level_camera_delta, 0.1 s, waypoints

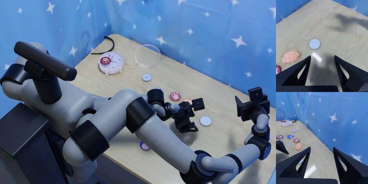R 408 972 755, -17 21 96, 96 -21 21, 66. L 230 1124 734, 69 72 6, 9 0 -100, 70. Camera 1177, 0 78 62, 100 0 0

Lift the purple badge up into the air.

R500500500500499501501 L477506488498501502501
